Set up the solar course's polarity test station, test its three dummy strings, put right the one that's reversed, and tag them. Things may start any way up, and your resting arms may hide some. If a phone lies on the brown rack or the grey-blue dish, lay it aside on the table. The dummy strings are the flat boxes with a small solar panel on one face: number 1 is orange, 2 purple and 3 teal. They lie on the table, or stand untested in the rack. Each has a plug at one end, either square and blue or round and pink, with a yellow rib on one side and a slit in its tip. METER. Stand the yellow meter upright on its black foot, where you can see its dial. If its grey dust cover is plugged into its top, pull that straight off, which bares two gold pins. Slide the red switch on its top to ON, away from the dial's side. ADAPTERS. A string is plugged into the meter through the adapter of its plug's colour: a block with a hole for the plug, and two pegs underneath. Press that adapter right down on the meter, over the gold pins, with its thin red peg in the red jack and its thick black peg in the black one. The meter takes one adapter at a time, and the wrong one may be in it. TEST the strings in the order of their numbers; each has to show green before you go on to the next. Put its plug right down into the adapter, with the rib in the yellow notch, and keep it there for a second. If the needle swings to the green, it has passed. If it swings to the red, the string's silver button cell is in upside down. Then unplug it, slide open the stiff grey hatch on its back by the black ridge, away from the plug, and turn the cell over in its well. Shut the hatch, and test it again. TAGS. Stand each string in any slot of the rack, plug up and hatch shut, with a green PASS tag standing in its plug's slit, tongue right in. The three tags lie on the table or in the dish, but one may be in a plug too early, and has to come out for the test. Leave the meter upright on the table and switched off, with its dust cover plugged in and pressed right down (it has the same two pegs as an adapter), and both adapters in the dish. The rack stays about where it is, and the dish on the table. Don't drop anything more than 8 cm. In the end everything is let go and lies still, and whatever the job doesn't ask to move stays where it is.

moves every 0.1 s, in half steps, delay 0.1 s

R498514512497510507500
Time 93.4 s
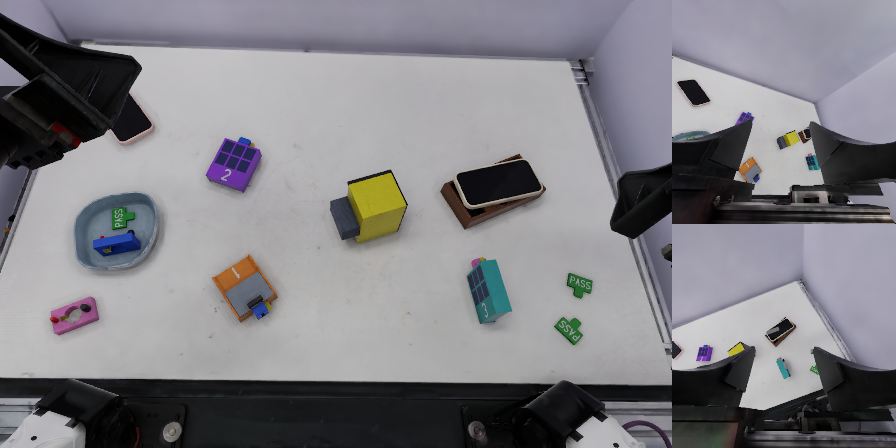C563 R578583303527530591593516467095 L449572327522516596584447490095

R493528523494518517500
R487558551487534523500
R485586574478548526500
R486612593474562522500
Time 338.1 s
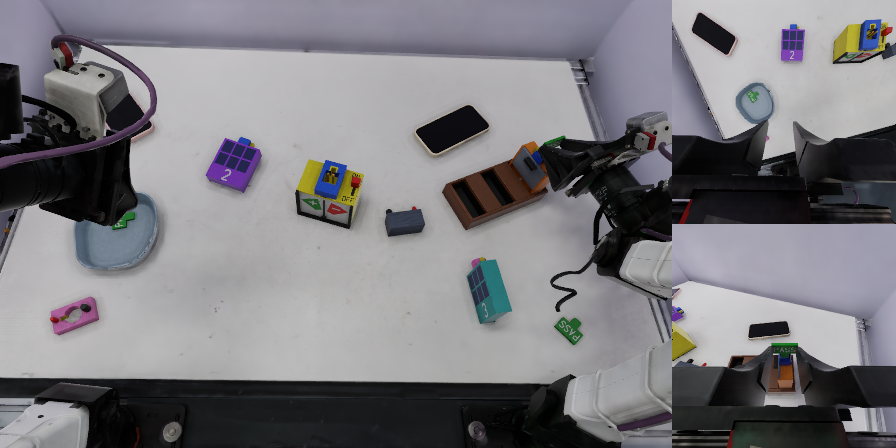C563 R591641359462501592592501538039 L435621322513580558595507469042

R499488502
R502488501
R501490503
R501494503
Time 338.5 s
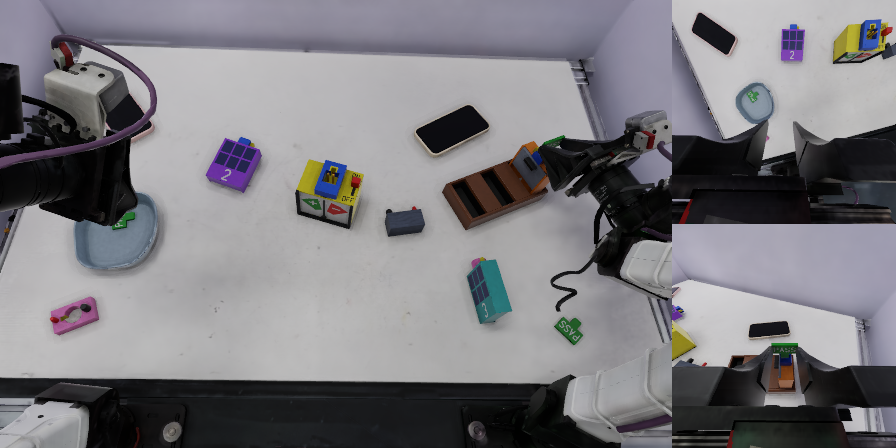C563 R590640359461501592592500539039 L435621322513580558595507469042

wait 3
R501500503503498499490
R501502503
R500508504
R500512504
R500512504
R501512503
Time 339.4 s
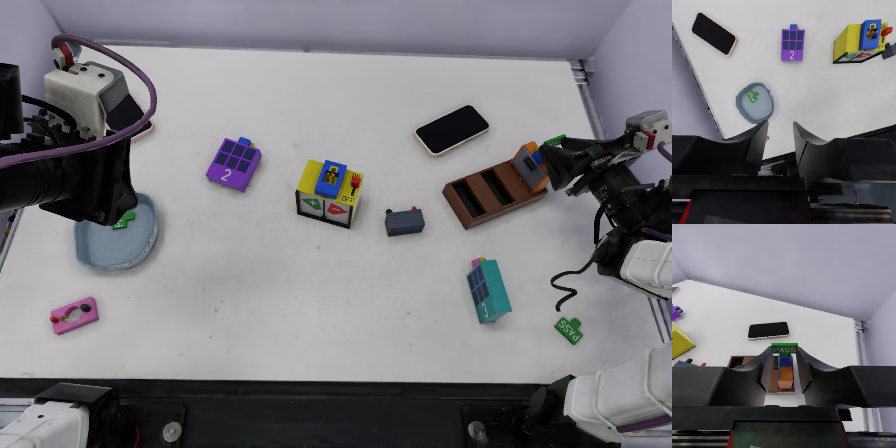C563 R590640359461500592592499539039 L435621322513580558595507469042

R501510503
R501508503
R501510503
R499510502
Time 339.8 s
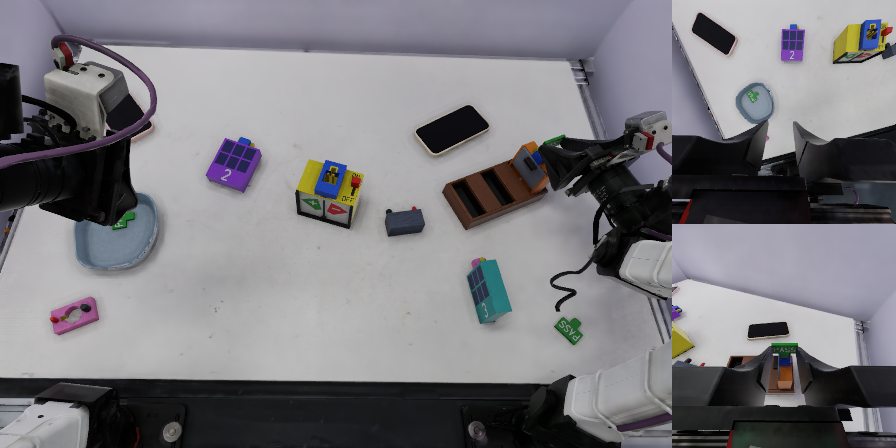C563 R590640359461500592592499539039 L435621322513580558595507469042

R499508502
hold
hold
hold
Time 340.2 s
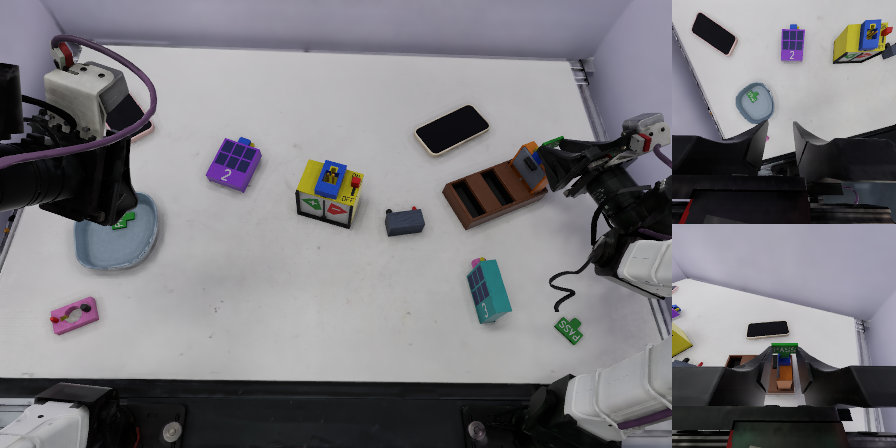C563 R591641360461500592592499539039 L435621322513580558595507469042

hold
hold
hold
R501502498502500501490
R501502498504500501490
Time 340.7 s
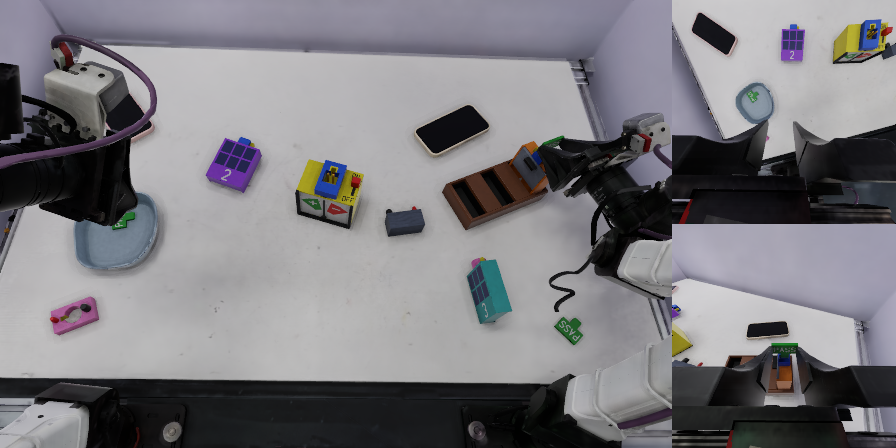C563 R591641360461500592592498539039 L435621322513580558595507469042

R501510498
R500518496499500504490
R498518495496500505490
R498518493493500506490
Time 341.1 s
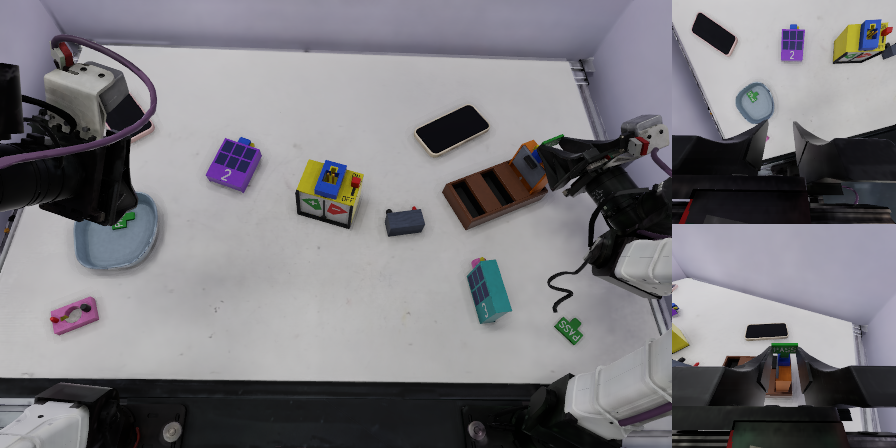C563 R590641360460497592592495540039 L435621322513580558595507469042

R496518492493500508490
R498518493493502508490
R496516494493502508490
R498516493493502508490
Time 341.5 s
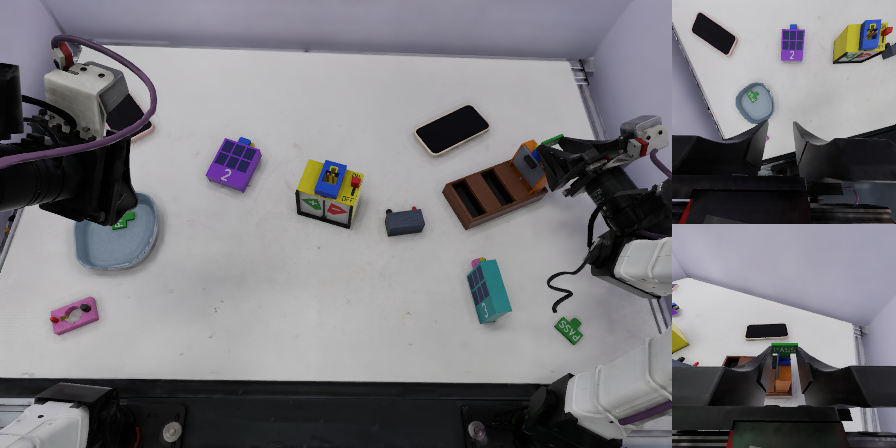C563 R590641360460497592592495540039 L435621322513580558595507469042

R496516492493502508490
R498516493493500506490
R498514495494500504490
R499506497
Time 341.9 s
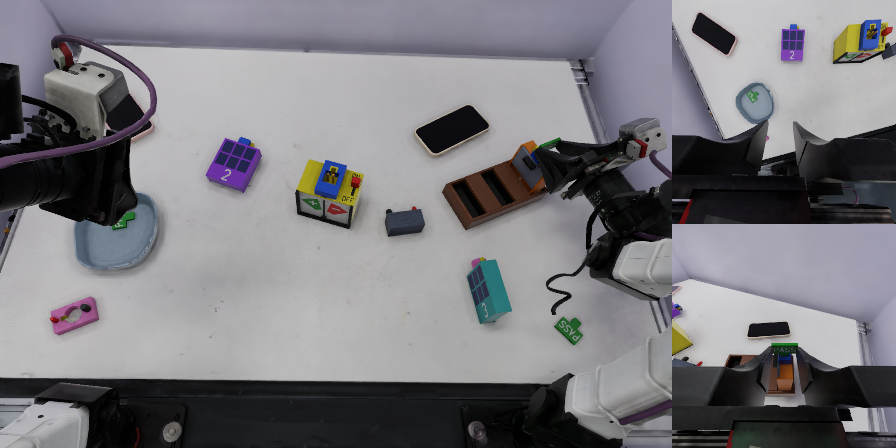C563 R590643359460498592592498540039 L435621322513580558595507469042

hold
hold
hold
hold
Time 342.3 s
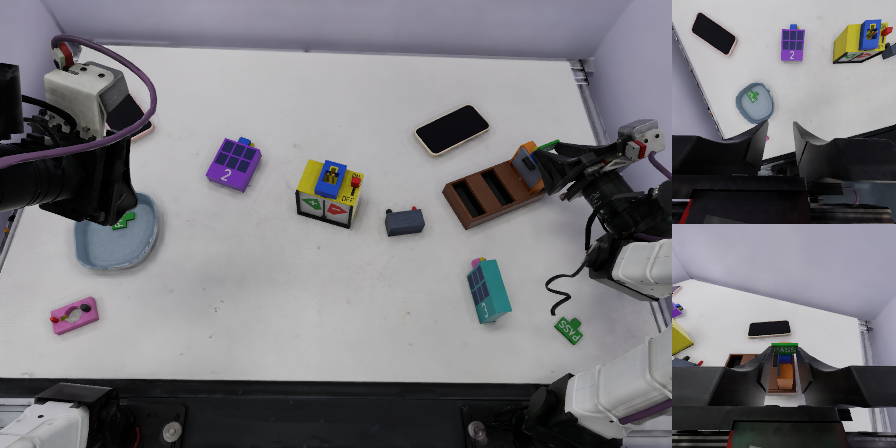C563 R590643359460498592592499540039 L435621322513580558595507469042

hold
hold
hold
R502496501
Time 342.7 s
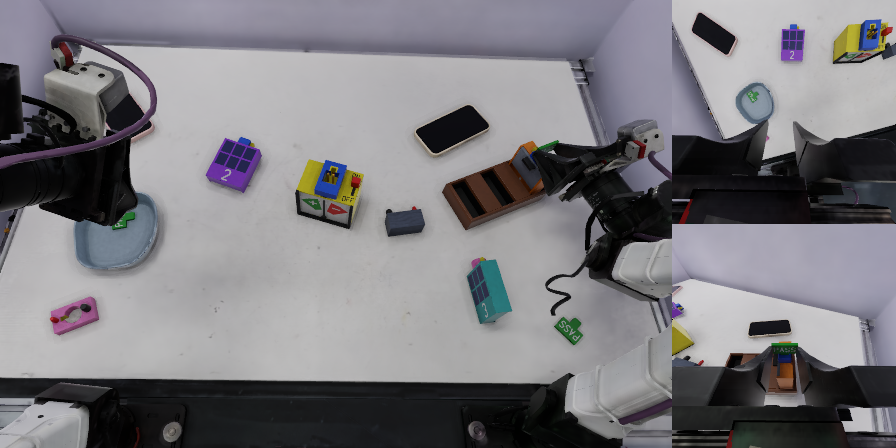C563 R590644359460499592592500540039 L435621322513580558595507469042

R500496500
R500492500 L509500527508498496508
R500490500 L516500553517498494508
R500490500503500499530 L533518589524500492523
R502490501503500499530 L546542611525502490518
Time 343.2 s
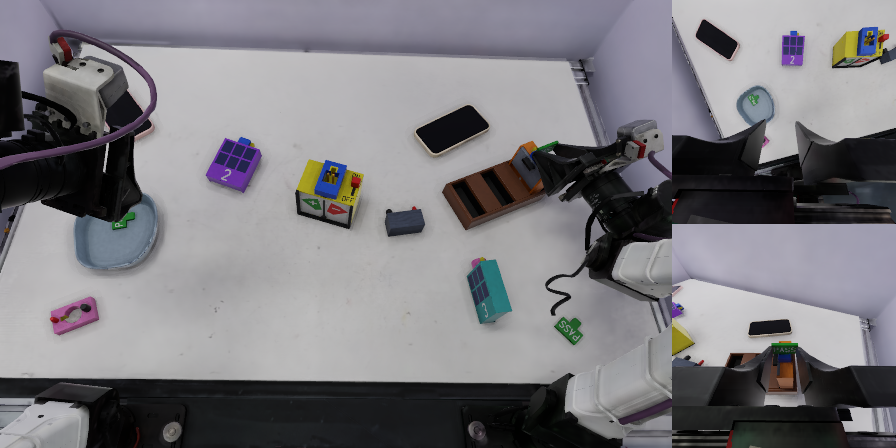C563 R590644359460499592592500540039 L436621325514578561595507469052

R502490501503500499529 L559568627523504489530
R502490501 L563578635524504488519
R500492500 L565586635523504489523
R498494499500498500500 L563588633523502489511
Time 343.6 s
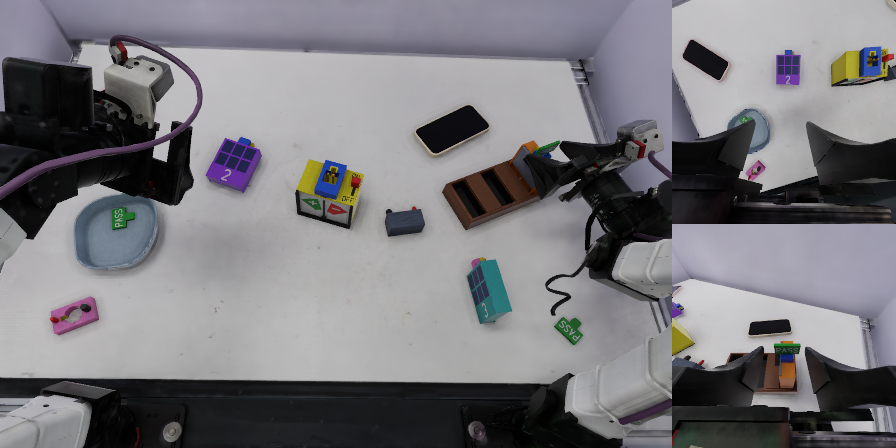C563 R590644359460499592592500540068 L444634341518575564594506466086

R500488489 L558592620518502492507
R503482480497498501500 L551594609514500492500
R510472467 L541586586510500495500
R515468459 L534578568508498496500
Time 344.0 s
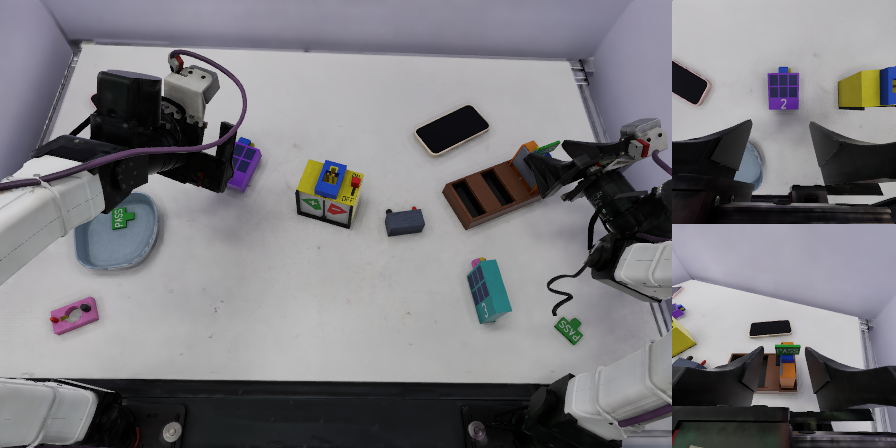C563 R590642358460499592592500540068 L451652356521573565593505464095

R516470463500500500500 L524560543505500498500
R514476469500500500500 L517548528503500499500
R505492481 L509528516
R500504487 L507514509
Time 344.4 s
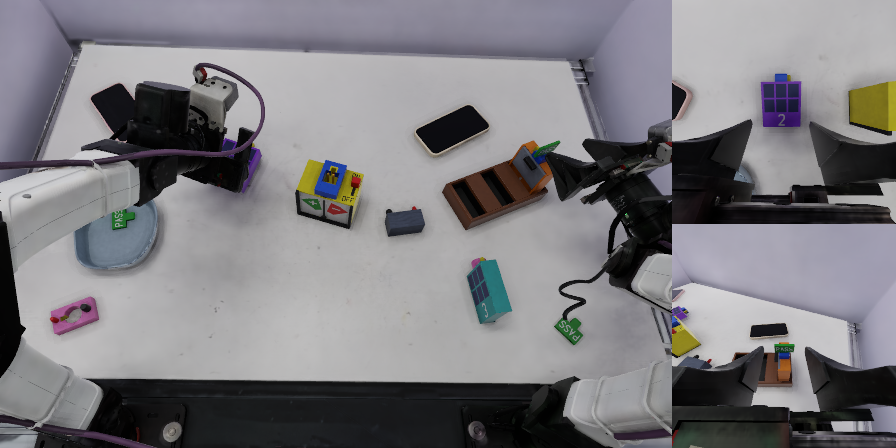C563 R593635353462497592592497538068 L454663362521574564593504464095

R498510493495498502500 L507506505
R498512495 L505504504
R500510496 L506506502
R500508496 L506506500
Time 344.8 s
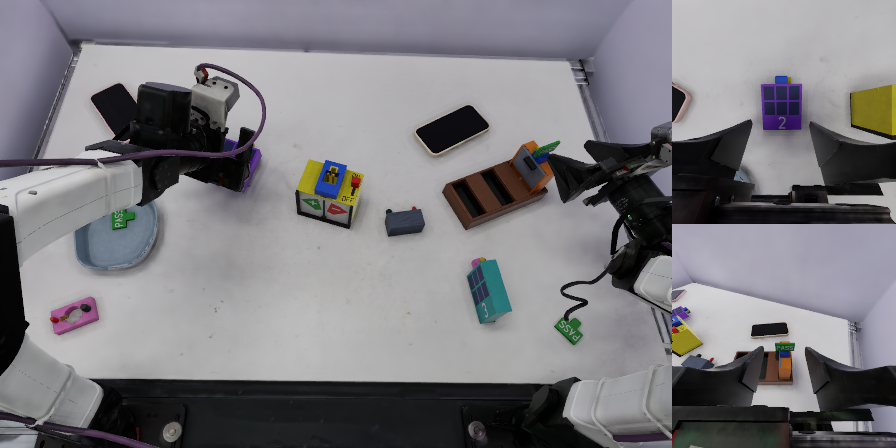C563 R593635353461498592592498539068 L455663363521573565593505464095

R499506497 L504508500
R501504498 L503508499
L499508497
L499504497
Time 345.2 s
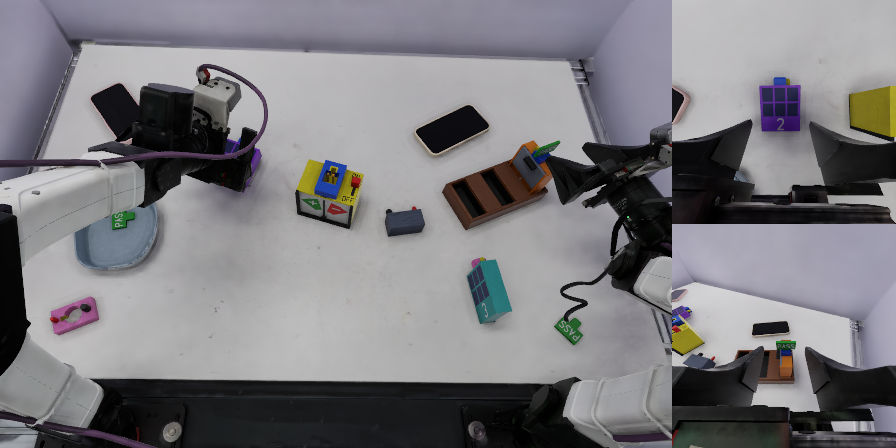C563 R593636352461499592592499539068 L455664363522573565593504464095

hold
hold
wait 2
L502510511503498499500
L507520522
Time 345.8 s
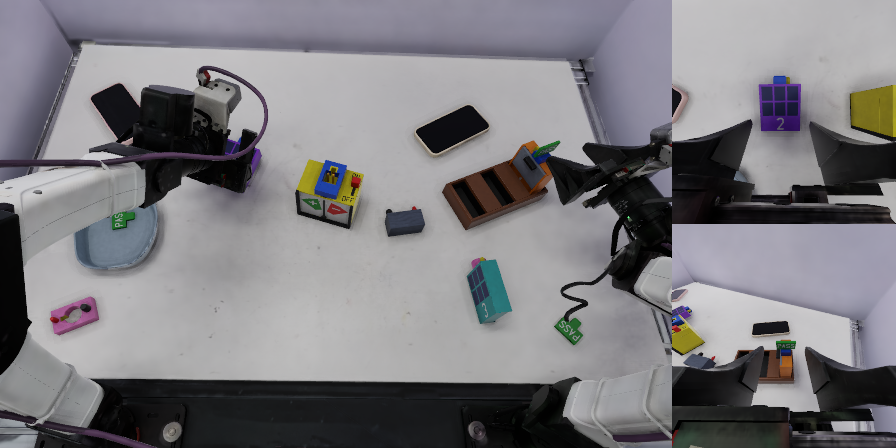C563 R593636352461499592592499539068 L455664363521573565593504464095

L507536526
L509548527
L509542522500500500500
L509532521
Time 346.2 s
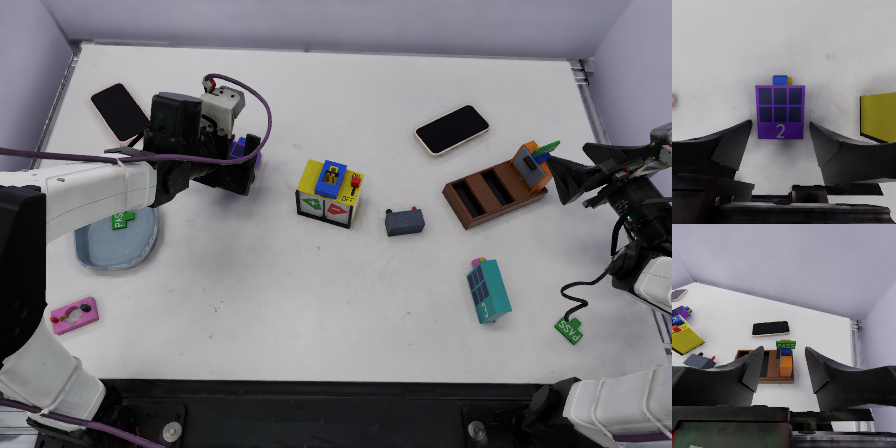C563 R593636352461499592592499539068 L456672365521574564594504465095

L509514516
L507500515
L507492511
L504492508
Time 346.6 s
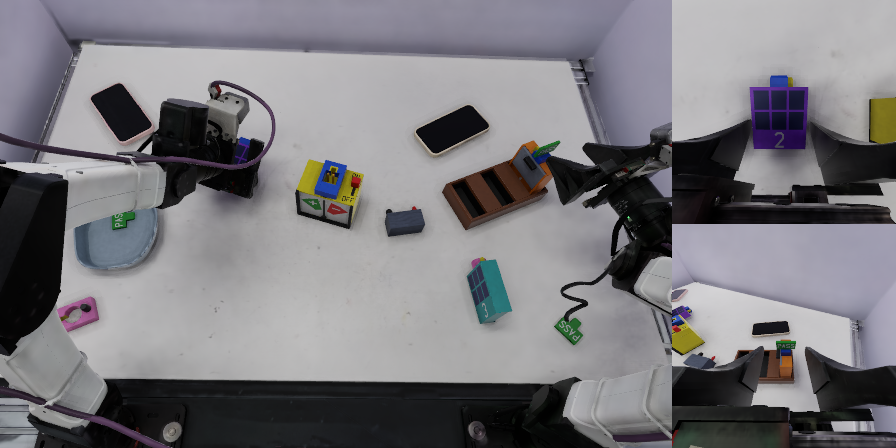C563 R593636352461499592592499539068 L456675366521574564594504465095

L504494506500500500460
L502496505500500500460
L502496505500500500460
L500496504500500500460
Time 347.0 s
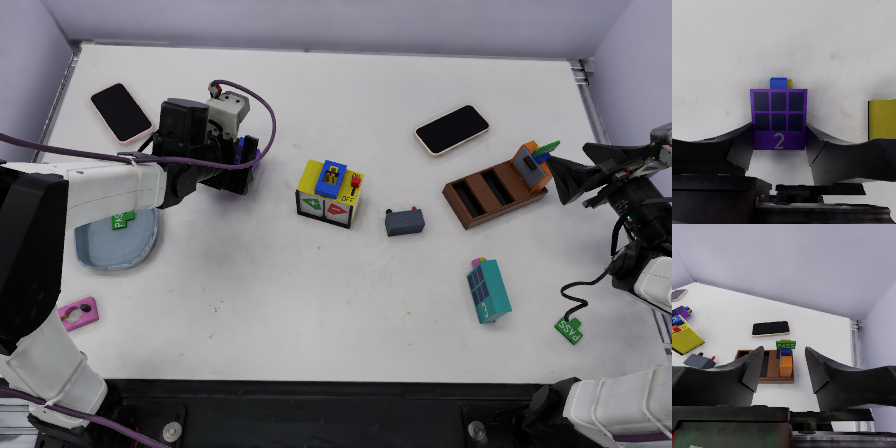C563 R593636352461499592592499539068 L457675367521574564594504465072

L500496504500500500460
L500496504500500500460
L500496504
L501496503
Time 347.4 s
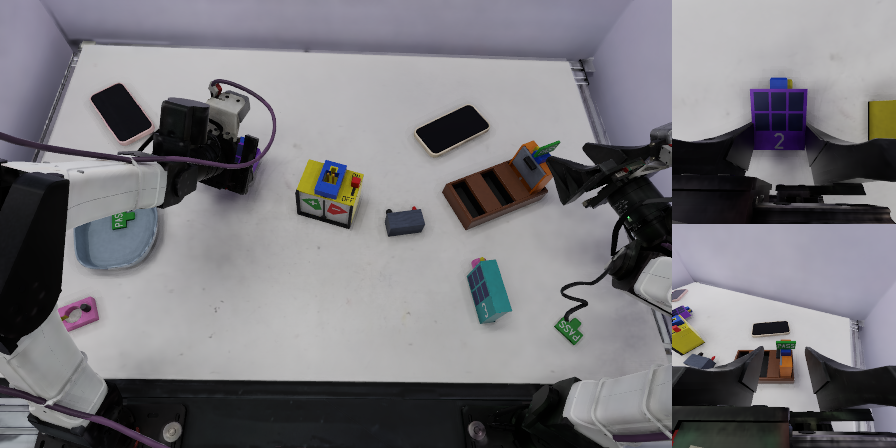C563 R593636352461499592592499539068 L457675367521574564594504465072

L500496500
hold
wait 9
L500490489494500500490
L497480480489502502490
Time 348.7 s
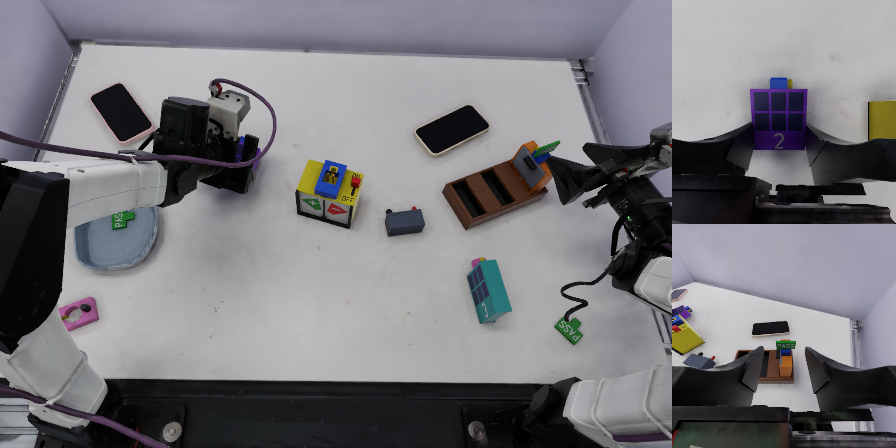C563 R593636352461499592592499539068 L457675367521574564594504465072

L506462466478496492490
L519442456469490480490
L551416455452476458490
L583398456437468440490
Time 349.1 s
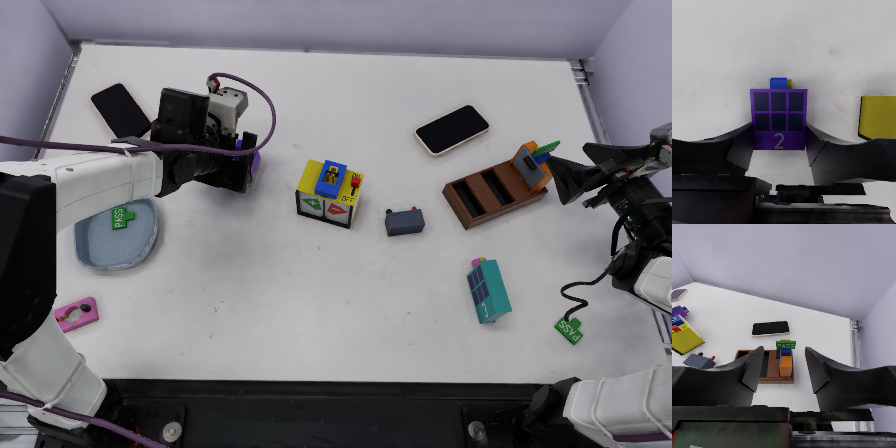C563 R593636352461499592592499539068 L457671363520580556595498469072

L602396455425460431490
L608412444415456430490
L603442430400454435490
L598464421390454440490
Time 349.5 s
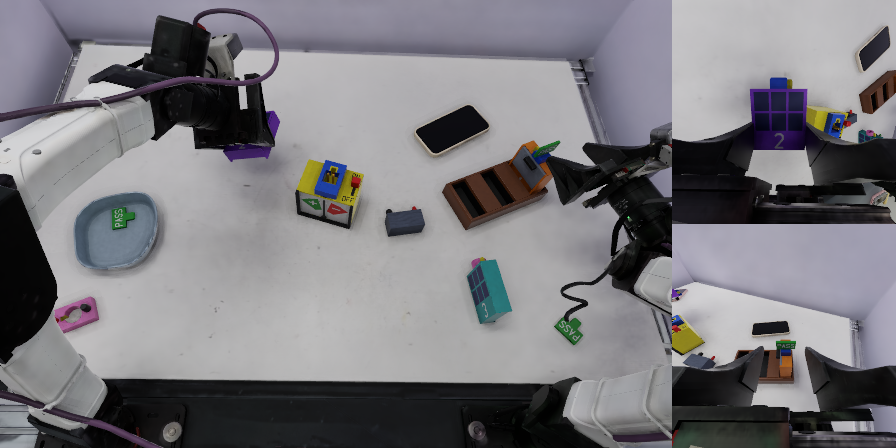C563 R593636352461499592592499539068 L472649364537582544593463490072

L590466420386452446490
L584452423387450449490
L580440428387448453490
L577434431386448457490
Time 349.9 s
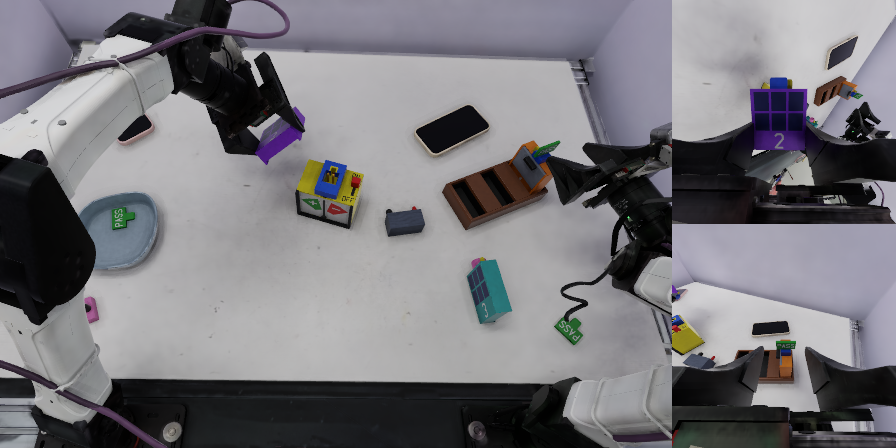C563 R593636352461499592592499539068 L485641358552584517578446531072

L572436433384448463490
L568440438382450467490
L564448443383452471490
L559454452386452474490
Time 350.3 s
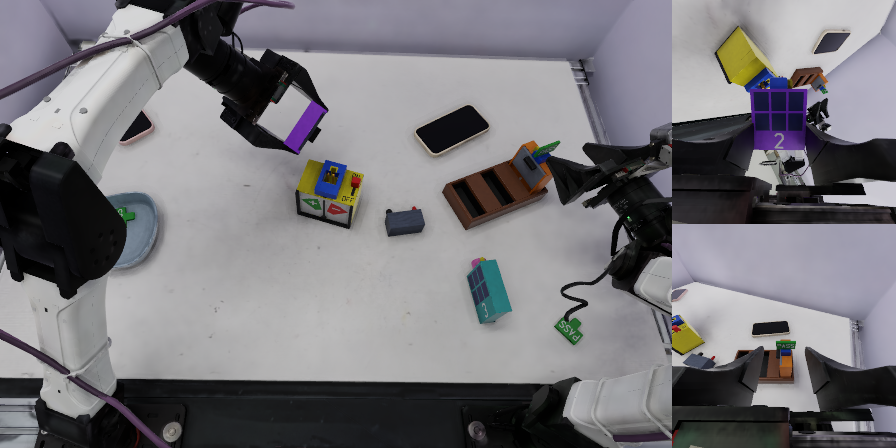C563 R593636352461499592592499539068 L496629354564576496557456570072

L551472459397460479490
L545488466408466483490
L534518477431476485490
L525542484451486488490
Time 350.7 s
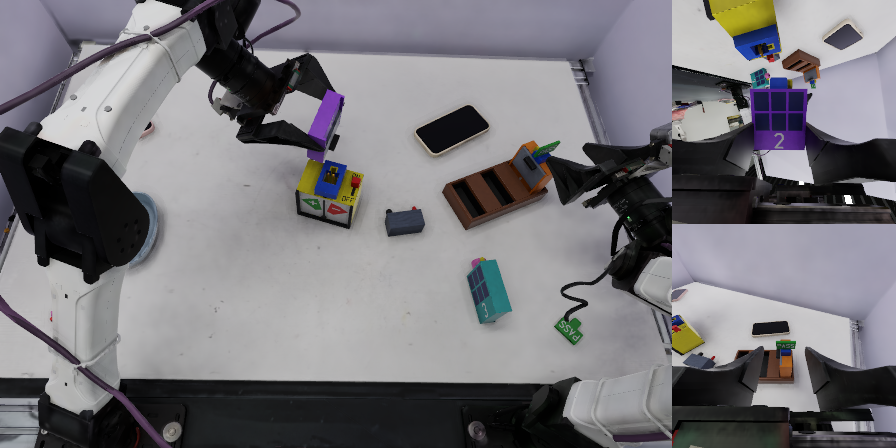C563 R593636352461499592592499539068 L503625351572567482538484591072

L515550482465494491490
L509548482475498493490
L508526484482500491490
L508512484485500490490
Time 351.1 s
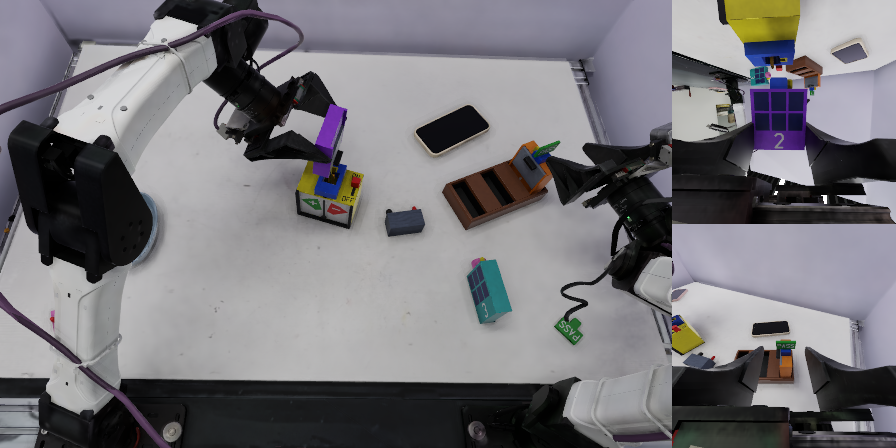C563 R593636352461499592592499539068 L504632350573564477533496594072

L508498484487502489490
L508496484487502489490
L507494481486502491490
L507496481486502491490
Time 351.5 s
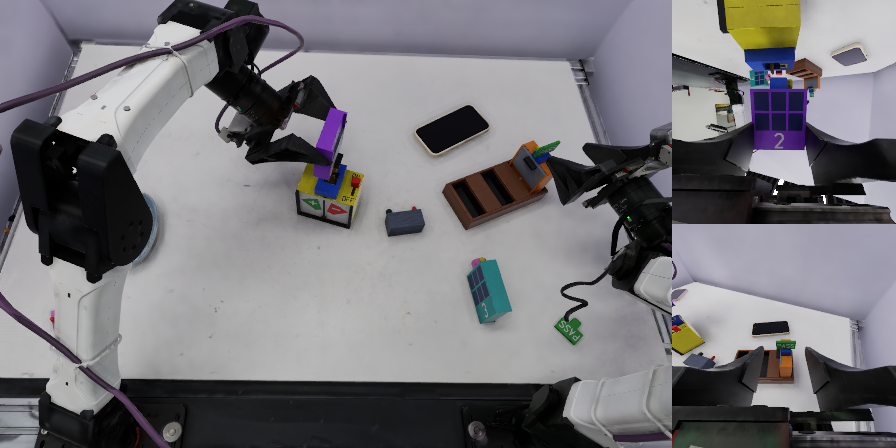C563 R593636352461499592592499539068 L504633350573564477533497594072

L506496483488502491490
L503498486489502494490
L501496492493500495490
L500496496
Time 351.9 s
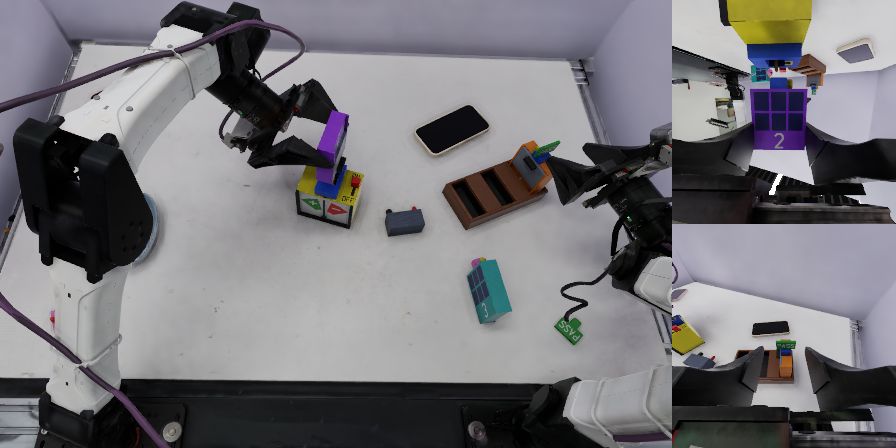C563 R593636352461499592592499539068 L505633349575560474533499594072

hold
hold
hold
hold
